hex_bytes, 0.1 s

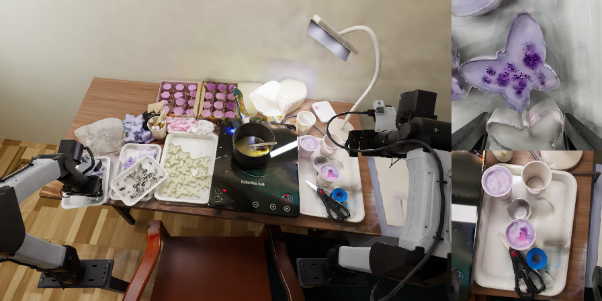R 403 615 402, 0 88 47, 100 0 -1, 98. L -448 894 374, 2 100 8, 100 -2 -10, 54. Camera 916, 2 85 53, 100 -3 0

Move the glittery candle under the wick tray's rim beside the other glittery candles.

80080080080080080000081A80475A81288B7ED612
